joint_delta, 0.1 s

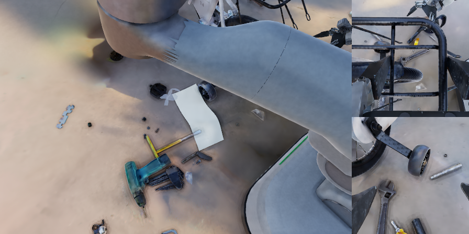R joints -115 52 58 95 30 0 -38, 288 -451 218, 73 31 -61, 38 -92 -2, 101. L joints -37 -65 67 -96 -80 42 37, 372 -176 541, -20 -65 -73, -98 12 17, 67. Camera 109 472 956, 35 -29 -89, -65 -76 0

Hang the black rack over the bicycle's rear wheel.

L495459522527492510473459
